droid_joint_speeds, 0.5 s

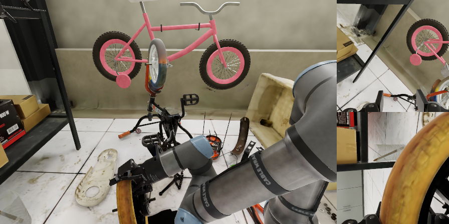R joints -35 -94 -141 27 121 74, 281 87 239, 0 91 -42, -1 -42 -91, 54. L joints -69 -66 -75 -74 75 -29, 444 283 736, 84 4 -55, 38 -76 52, 48. Camera -127 -11 705, 88 -15 -45, -17 -99 0

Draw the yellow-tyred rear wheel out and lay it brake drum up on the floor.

[0.13, 0.02, 0.12, -0.35, -0.18, -0.02, 0.84, 0.00, 0.00, 0.00, 0.00, 0.00, 0.00, 0.45]
